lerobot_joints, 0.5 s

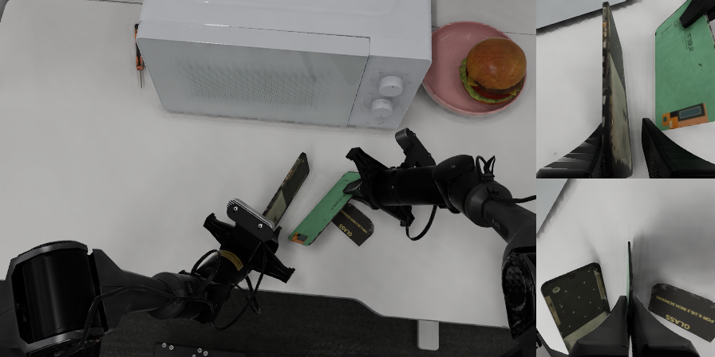R joints 9 104 -47 62 34 -9, 316 -139 60, 17 55 -82, -49 -67 -56, 2. L joints -69 112 -35 -51 -36 20, 238 1 48, 66 -36 -66, -49 -87 -1, 27. Camera 6 -22 942, 34 3 -94, 9 -100 0
{"right_j1.pos": 9.1, "right_j2.pos": 104.0, "right_j3.pos": -46.7, "right_j4.pos": 62.3, "right_j5.pos": 34.4, "right_j6.pos": -9.2, "right_grip.pos": 2, "left_j1.pos": -69.2, "left_j2.pos": 112.0, "left_j3.pos": -35.3, "left_j4.pos": -51.2, "left_j5.pos": -35.7, "left_j6.pos": 20.0, "left_grip.pos": 27}

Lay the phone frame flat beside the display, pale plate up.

{"right_j1.pos": 8.8, "right_j2.pos": 103.1, "right_j3.pos": -46.3, "right_j4.pos": 63.4, "right_j5.pos": 34.6, "right_j6.pos": -10.5, "right_grip.pos": 0, "left_j1.pos": -67.3, "left_j2.pos": 107.8, "left_j3.pos": -42.4, "left_j4.pos": -74.3, "left_j5.pos": -25.5, "left_j6.pos": 44.4, "left_grip.pos": 27}
